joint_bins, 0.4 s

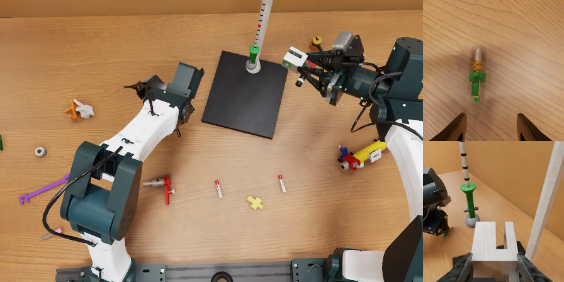R joints -8 89 65 -7 -62 -28, 411 -165 287, 54 80 -24, 83 -56 1, 35. L joints -23 113 74 -36 -21 -58, 408 147 63, 37 23 -90, 61 -79 5, 40. Camera 34 43 928, 32 -1 -95, -3 -100 0

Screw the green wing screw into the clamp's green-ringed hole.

128 128 128 128 128 128 0 128 128 127 129 127 128 110
